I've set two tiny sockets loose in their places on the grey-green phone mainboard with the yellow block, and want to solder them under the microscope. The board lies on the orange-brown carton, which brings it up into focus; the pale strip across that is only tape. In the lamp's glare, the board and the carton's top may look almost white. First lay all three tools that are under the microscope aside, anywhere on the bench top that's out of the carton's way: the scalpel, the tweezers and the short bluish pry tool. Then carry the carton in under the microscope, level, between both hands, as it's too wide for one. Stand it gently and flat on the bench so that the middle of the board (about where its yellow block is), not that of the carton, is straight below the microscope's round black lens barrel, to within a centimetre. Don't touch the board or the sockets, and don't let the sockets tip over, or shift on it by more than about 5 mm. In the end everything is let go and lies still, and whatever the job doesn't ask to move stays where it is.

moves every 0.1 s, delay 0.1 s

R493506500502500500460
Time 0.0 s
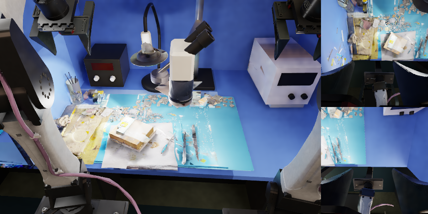C539 R577565376502590544600500495087 L440559385505587550600498493087

R486512499504499500460
R477518496508499500468
R471518492511500499490
R479510491509502499495
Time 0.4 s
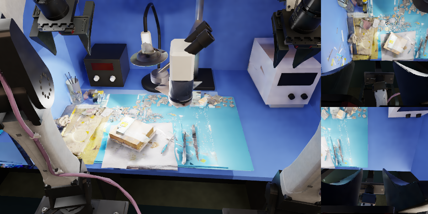C539 R572572377500588548600501498041 L440559385505587550600498493087

R481514491508503500500
R481520495510503500500
R482519493508503500500
R482519492509504500500
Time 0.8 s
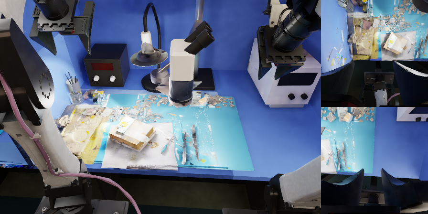C539 R563579376499583556600501500038 L440559385505587550600498493087

R481521495511504500500
R483521493509504500500
R484523493509505500500
R484525494511505500500
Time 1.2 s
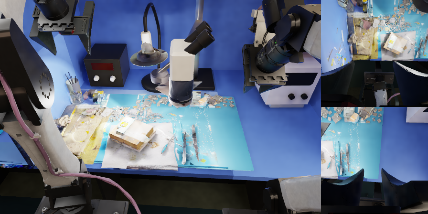C539 R555588374498577564600501501038 L440559385505587550600498493087

R485525493511505500500
R485525493511506500500
R484525494512506500500
R483527493512507500500
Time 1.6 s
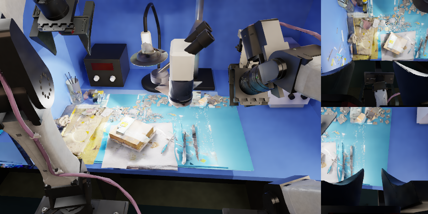C539 R547599373497569573600502502038 L440559385505587550600498493087

R483527494512507500500
R483525495512507500500
R484525496512507500500
R483524497512507499500
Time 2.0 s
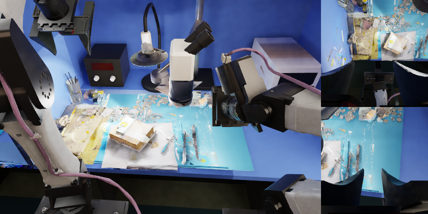C539 R537610370496560580600502504038 L440559385505587550600498493087

R483525498512507498500
R488521499510507498500
R490521500509507498500
R489520501509506498500
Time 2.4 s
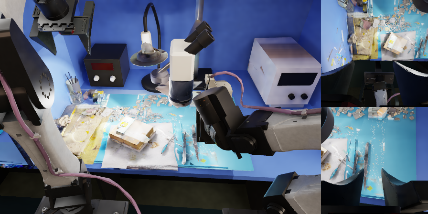C539 R529618369495552585600501505038 L440559385505587550600498493087

R494516501507505498500
R500515502505505497500
R500512505505505499500
R499514504504504498500
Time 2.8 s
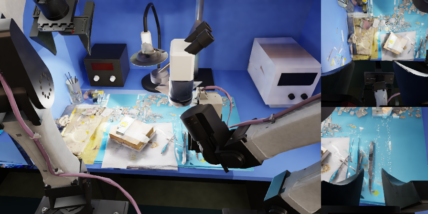C539 R524625370497546589600500503038 L440559385505587550600498493087

R501512503502503498500
R503509503502503498500
R503506504502502500500
R504507504
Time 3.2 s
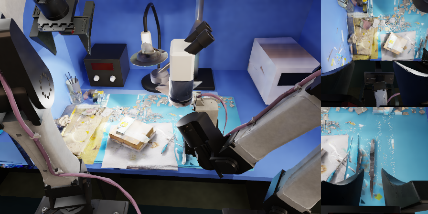C539 R523630371498544590600499502038 L440559385505587550600498493087

R504507503
R504507504
R505507504
R504505504
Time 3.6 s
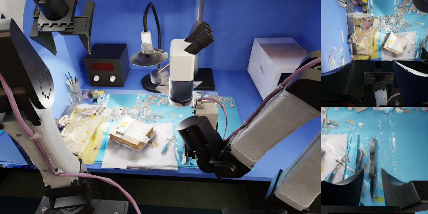C539 R523633371498543590600500502038 L440559385505587550600498493087

R504503502
R503500502
R503500502
R503500502
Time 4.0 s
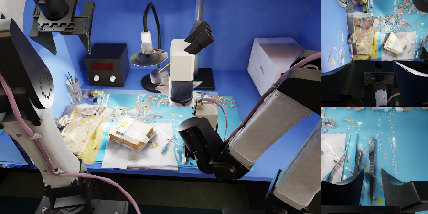C539 R523634372499543590600500501038 L440559385505587550600498493087

R503500502
R502500501
hold
hold
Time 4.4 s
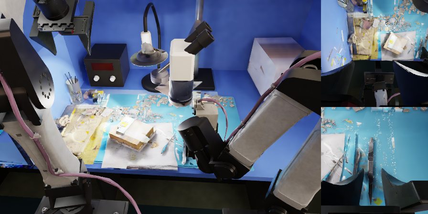C539 R523634372499543590600499501038 L440559385505587550600498493087

hold
R501504500500501499494
R501508500500501499494
R501509499500500499488
R501510497498499499488
